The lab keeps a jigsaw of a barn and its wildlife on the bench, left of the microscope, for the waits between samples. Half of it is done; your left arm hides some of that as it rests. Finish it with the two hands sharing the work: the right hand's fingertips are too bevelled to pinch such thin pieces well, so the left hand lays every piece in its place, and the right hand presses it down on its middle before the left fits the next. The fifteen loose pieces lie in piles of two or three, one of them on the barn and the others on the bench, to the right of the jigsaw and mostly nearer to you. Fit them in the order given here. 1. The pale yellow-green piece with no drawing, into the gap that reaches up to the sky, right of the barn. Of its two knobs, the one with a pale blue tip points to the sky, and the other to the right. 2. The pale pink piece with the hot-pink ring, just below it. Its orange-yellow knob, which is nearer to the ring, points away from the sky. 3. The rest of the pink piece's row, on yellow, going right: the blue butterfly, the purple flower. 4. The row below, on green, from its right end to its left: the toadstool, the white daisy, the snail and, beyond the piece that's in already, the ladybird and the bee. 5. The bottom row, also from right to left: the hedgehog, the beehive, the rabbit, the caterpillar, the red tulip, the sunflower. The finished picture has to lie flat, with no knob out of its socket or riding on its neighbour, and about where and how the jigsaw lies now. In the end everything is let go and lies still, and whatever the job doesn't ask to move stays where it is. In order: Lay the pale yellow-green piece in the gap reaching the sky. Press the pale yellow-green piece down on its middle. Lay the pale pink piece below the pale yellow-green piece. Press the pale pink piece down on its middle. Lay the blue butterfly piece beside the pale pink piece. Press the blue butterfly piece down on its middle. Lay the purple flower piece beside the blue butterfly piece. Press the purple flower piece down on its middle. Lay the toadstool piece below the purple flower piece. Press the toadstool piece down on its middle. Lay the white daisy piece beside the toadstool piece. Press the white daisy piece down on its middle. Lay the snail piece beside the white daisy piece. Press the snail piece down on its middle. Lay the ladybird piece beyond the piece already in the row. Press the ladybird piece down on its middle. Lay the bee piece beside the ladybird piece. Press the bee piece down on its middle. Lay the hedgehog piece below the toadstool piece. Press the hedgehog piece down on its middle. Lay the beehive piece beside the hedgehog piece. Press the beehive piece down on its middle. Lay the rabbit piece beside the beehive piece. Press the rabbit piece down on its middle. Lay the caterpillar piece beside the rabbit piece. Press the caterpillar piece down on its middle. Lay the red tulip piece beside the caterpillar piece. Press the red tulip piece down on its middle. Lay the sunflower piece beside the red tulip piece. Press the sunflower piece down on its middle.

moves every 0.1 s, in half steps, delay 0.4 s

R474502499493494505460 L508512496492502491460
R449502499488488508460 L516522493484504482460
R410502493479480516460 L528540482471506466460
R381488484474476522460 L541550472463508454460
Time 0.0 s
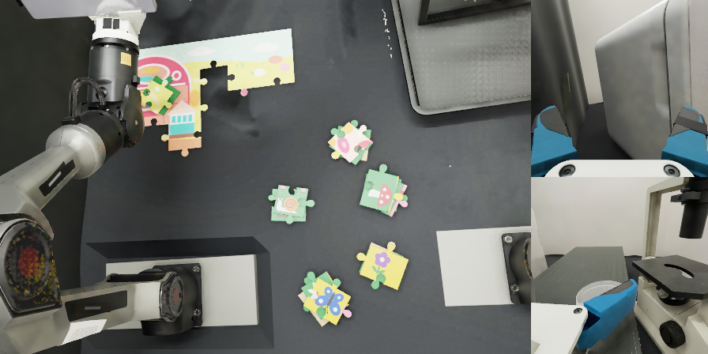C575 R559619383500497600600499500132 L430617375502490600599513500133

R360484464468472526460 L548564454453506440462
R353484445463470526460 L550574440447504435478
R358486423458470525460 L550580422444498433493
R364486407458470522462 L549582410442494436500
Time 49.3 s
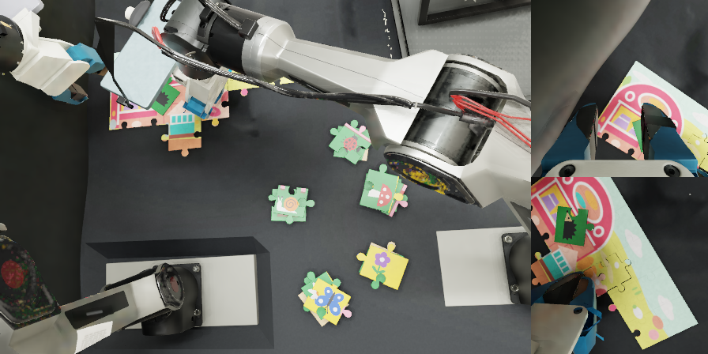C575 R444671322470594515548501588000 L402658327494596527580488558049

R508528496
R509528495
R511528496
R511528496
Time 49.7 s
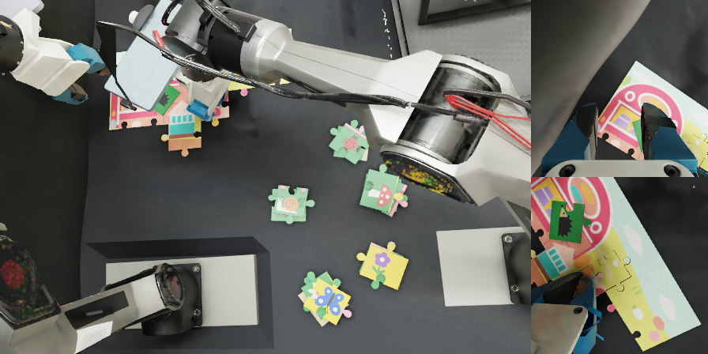C575 R445673321472595514548501588000 L402658327494596527580488558049

R511528496499498494500
R507512498500498497500
R502494501502498501500
R499482502503498503500
R499472502505500504500
R495448503506500508500
R489422507510498513500
R488428505507498514500
R489444504507498511500
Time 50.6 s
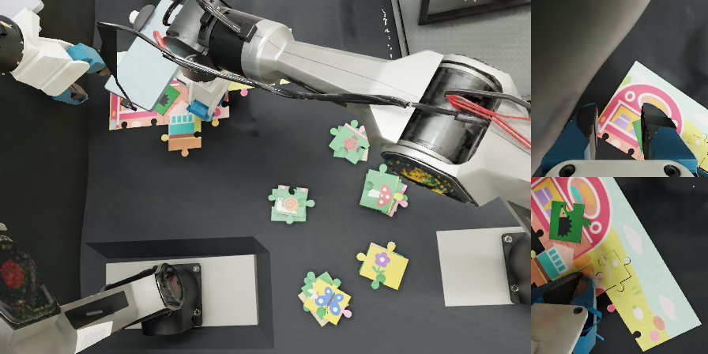C575 R445673321471595514548501588000 L402658327494596527580488558049

R492464501502500507500
R493474499
R493476499
R493474499
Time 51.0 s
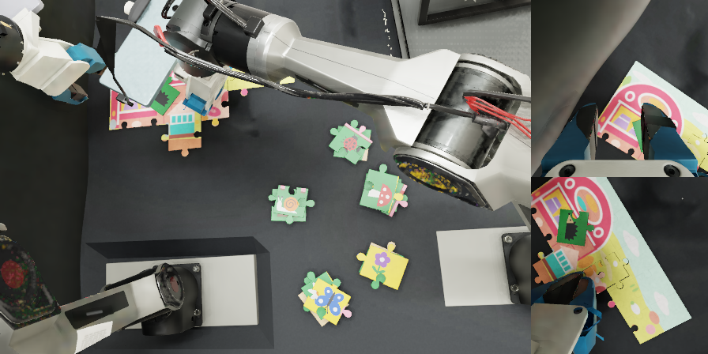C575 R445667322468593517548500588000 L402658327494596527580488558049

R493476499
R494480501
R494486501
R497494500
hold
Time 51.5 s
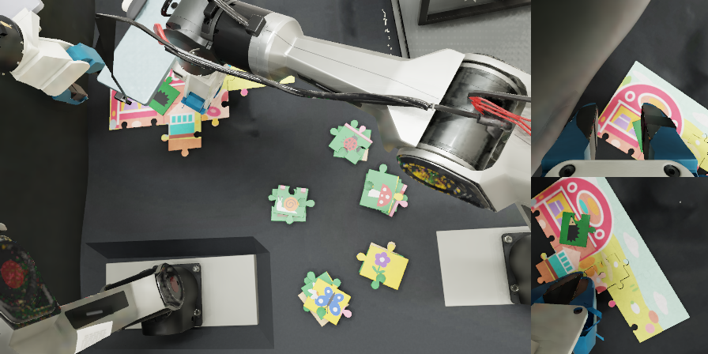C575 R445666322468593517548500588000 L402658327494596527580488558049

hold
hold
R522494492501500498500 L500500500500500500512
R545488483502502494500 L500500500500500500512
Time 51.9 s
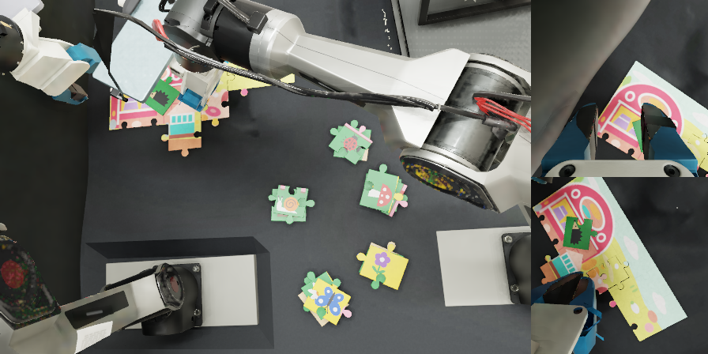C575 R444663323466592518548500588000 L402658327494596527580488558049

R577482460503502490500 L500500500500500500507
R597482443505502488500
R607490415506496487500 L524492502503506500500
R603496396507490485500 L547484506506510499500
R590506377509480486500 L594478506507520498500
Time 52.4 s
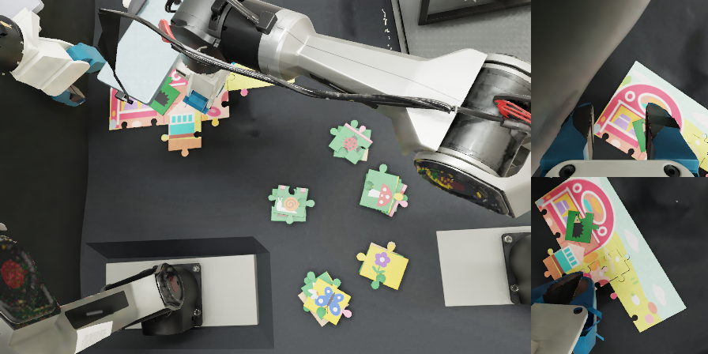C575 R448661320468593518548500588000 L402658327494596527580488558060

R579514368507474488500 L627476504507526498500
R567522360507466488500 L647482492505530497500
R558524358506460490500 L653486482504532495500
R551526355508454491500 L648492467502532494500
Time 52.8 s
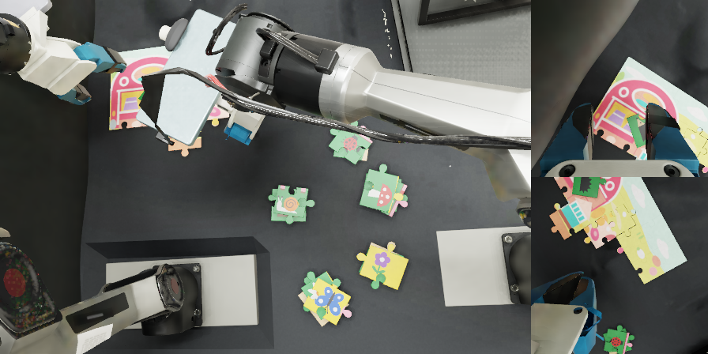C575 R466658305474595519545495589000 L407657327495596529583487555060

R548528352506450492500 L645494457502532494500
R545530353506446492500 L641496443499532494500
R546530354506442492500 L640498435499534494500
R551528355505440494500 L633500421499534494500
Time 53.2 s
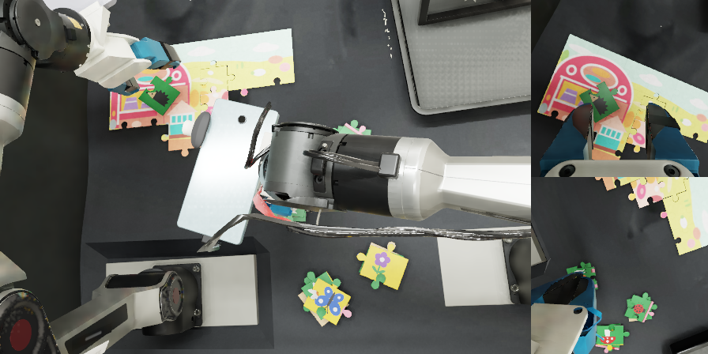C575 R477659281477596517526489596000 L431654327503595532591485538060

R554526355505438494500 L625504409498534496500
R561524355507436495500 L616506399495534496500
R567524358507436495500 L607508391495534496500
R566522378505442497500 L594510381494536498500
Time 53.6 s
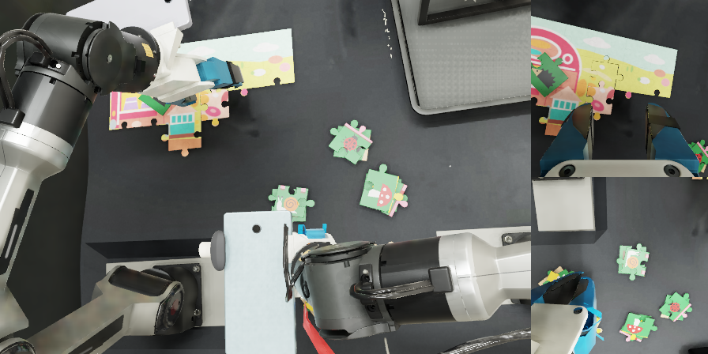C575 R485663256477597512494487599000 L454654318511594531597482518060

R563520396505448497500 L584512372494536498500
R550518427504462498500 L569516365493538499500
R539516450504472498500 L557518357492538501500
R522516477504484498500 L541520351493538502500
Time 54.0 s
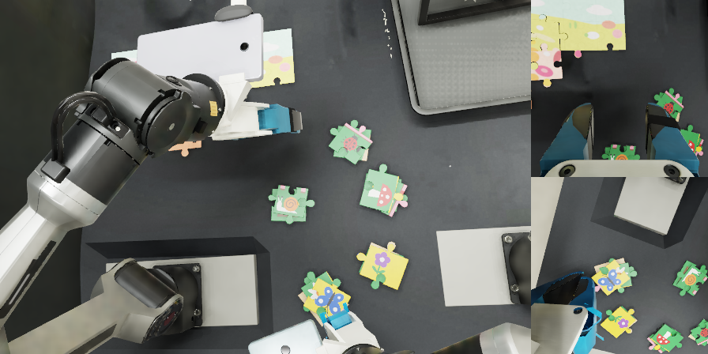C575 R494665231477597505458486590000 L474655301520594527598480497060

R511514493504492498500 L529522347492538504500
R503514503 L510526347491538505500
R502514504 L496528348491540508500
R501514506 L484528372493532512500
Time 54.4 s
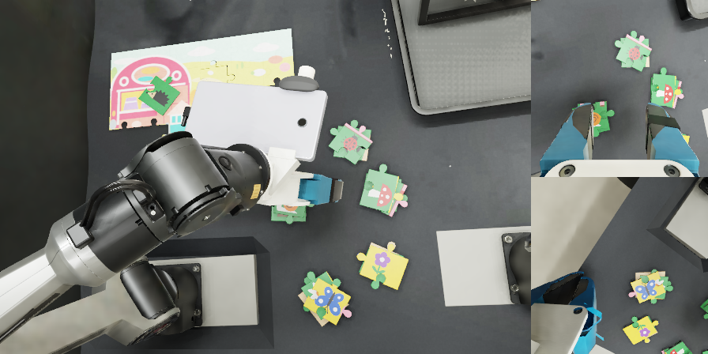C575 R502666217477597500440486579000 L487657279526595519595479475060

R501514506 L479528397491524514500
R502514504 L483530433492510519500
R502510504 L486534457491502526500
R500506503 L489532470491498526500
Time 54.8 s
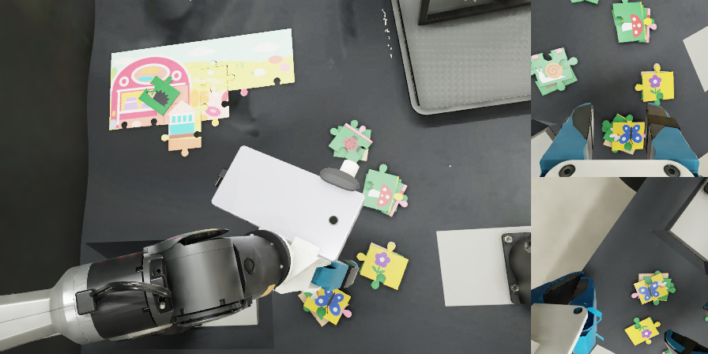C575 R503666217477597500439486578000 L490661255527596509586480454060

L495524475492496522500
L495516478494498516500
L495512481494498513500
L494508485495498509500
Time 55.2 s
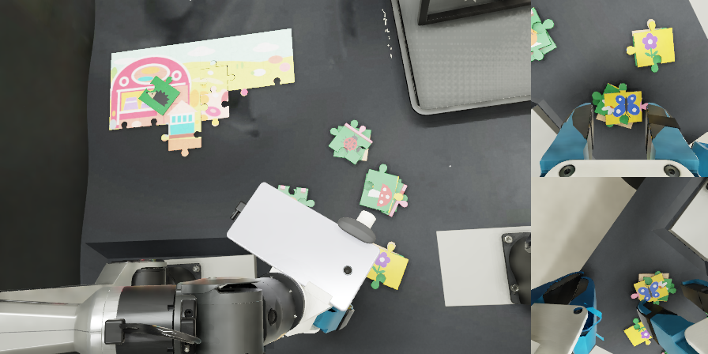C575 R503668217477597501438485577000 L488666245518598504584487447060

L496506489496498507500
L496502492498498506500
L496500492496498505500
L496500492
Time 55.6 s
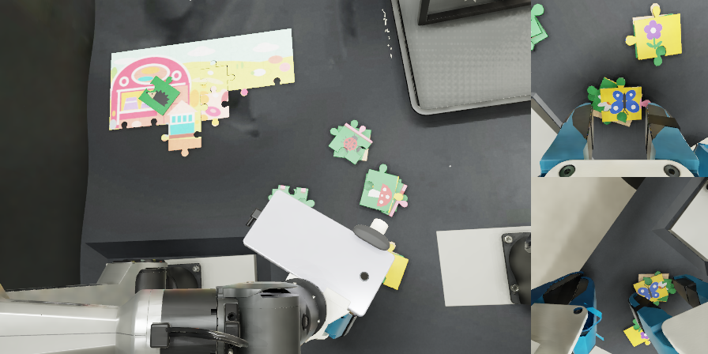C575 R503668217477597501438485577000 L488669242511599503585492448060

L495500493
L497500495
hold
hold
